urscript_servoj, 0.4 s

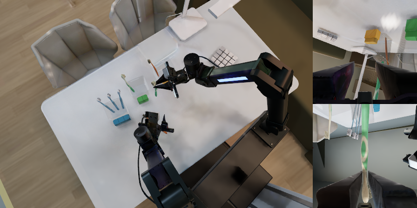R joints 15 124 65 40 -46 -12, 471 10 281, 43 88 -23, -89 46 9, 9. L joints -12 119 40 34 42 19, 364 74 172, 39 -75 -53, 78 57 -24, 34. Camera 285 172 1032, 16 -14 -98, -67 -74 0
servoj([0.2577, 2.1591, 1.1366, 0.7000, -0.8061, -0.2136]) # right
rq_move(227) # right
servoj([-0.2100, 2.0781, 0.6947, 0.5945, 0.7345, 0.3340]) # left
rq_move(151) # left

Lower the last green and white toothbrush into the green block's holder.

servoj([0.2419, 2.2684, 1.3325, 0.6479, -0.6741, -0.0979]) # right
rq_move(255) # right
servoj([-0.2557, 2.0813, 0.7474, 0.3562, 0.4993, 0.1819]) # left
rq_move(148) # left
